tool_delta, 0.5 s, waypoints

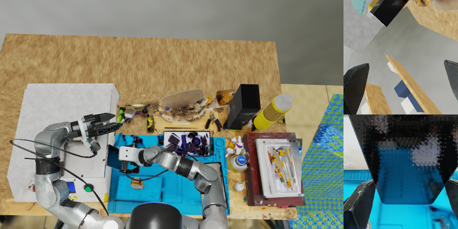R -185 966 167, -81 58 -2, 1 4 100, 73. L -175 765 261, 90 28 34, -44 66 61, 82. Camera 1034, 0 94 34, 100 0 0

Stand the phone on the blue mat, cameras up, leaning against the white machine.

R502500511499499498459 L499499500501500500501
